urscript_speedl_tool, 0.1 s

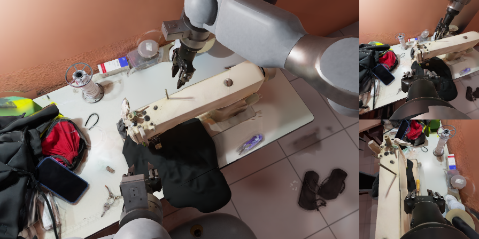R -12 740 385, -25 95 -17, -33 8 94, 45. L -101 667 99, -14 81 57, 98 5 17, 38. Camera 878, 0 95 32, 100 0 0

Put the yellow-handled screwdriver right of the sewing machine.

speedl(in_tool([-0.021, 0.016, 0.058, -0.04, -0.03, 0.00]), a=5) # right
rq_move(145) # right
speedl(in_tool([0.000, 0.000, 0.000, 0.00, 0.00, 0.00]), a=5) # left
rq_move(159) # left
